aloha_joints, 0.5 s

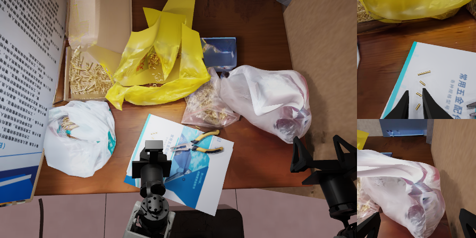R joints 34 -3 -4 134 -4 -32 1, 420 -254 192, 93 -1 -37, -1 -100 0, 89. L joints -24 8 -16 -115 3 37 -22, 444 147 41, 81 10 -58, -1 -98 -18, 16. Camera 356 71 694, 25 -2 -97, -4 -100 1
[-0.420, 0.135, -0.287, -2.001, 0.052, 0.642, -0.391, 0.18, 0.588, -0.054, -0.074, 2.334, -0.074, -0.550, 0.015, 0.99]

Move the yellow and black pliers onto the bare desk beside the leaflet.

[-0.301, 0.443, -0.389, -2.065, 0.108, 0.759, 0.006, 0.35, 0.639, -0.071, -0.089, 2.510, -0.111, -0.680, -0.013, 0.99]
